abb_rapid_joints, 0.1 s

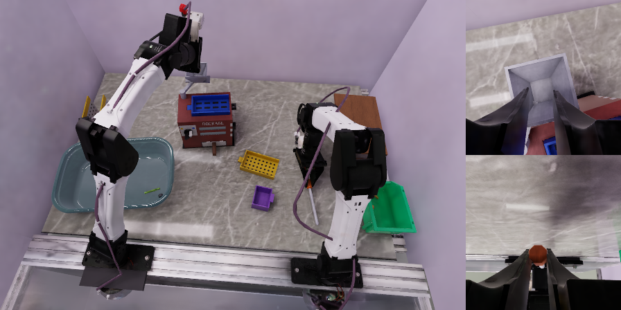R joints 8 122 87 -77 0 0, 272 -266 42, -35 -5 -93, 14 -99 0, 16. L joints -19 126 133 -44 -8 -5, 561 131 254, 81 -13 -58, -17 -99 -1, 22. Camera -104 -37 849, 49 3 -87, 7 -100 1
T_ROB_R: MoveAbsJ [7.6,121.7,87.1,-76.7,0.1,0.3], vmax, fine, tool0;
T_ROB_R: g_MoveTo 15.7;
T_ROB_L: MoveAbsJ [-19.1,126.4,133.4,-43.5,-8.0,-5.3], vmax, fine, tool0;
T_ROB_L: g_MoveTo 22.3;

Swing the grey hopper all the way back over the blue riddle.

T_ROB_R: g_MoveTo 0.0;
T_ROB_L: MoveAbsJ [-18.4,128.8,137.7,-41.4,-4.6,-3.0], vmax, fine, tool0;
T_ROB_L: g_MoveTo 21.7;
